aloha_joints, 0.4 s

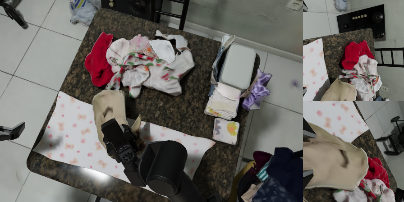R joints -21 -2 50 -119 -58 80 -46, 311 173 139, 43 55 -72, 77 -63 -2, 49. L joints 51 25 66 -138 37 48 -45, 260 475 223, 77 -23 -60, -27 -96 2, 107. Camera 219 14 959, 27 9 -96, 32 -95 0
[0.883, 0.444, 1.150, -2.416, 0.638, 0.844, -0.787, 1.00, -0.365, -0.030, 0.865, -2.076, -1.018, 1.394, -0.795, 0.46]

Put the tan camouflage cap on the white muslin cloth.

[0.882, 0.444, 1.150, -2.416, 0.638, 0.844, -0.787, 1.00, -0.500, -0.001, 1.228, -1.846, -1.170, 1.029, -0.951, 0.33]
